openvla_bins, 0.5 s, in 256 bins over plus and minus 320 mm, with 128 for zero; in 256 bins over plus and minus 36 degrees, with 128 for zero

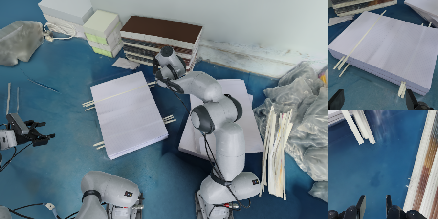R 30 -249 1331, 4 16 99, 8 -98 16, 34. L -571 100 937, 50 -13 85, 72 61 -33, 89. Camera 1237, -1 -47 -88

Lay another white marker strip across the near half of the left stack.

205 138 123 119 153 188 96 128 128 128 128 128 128 255
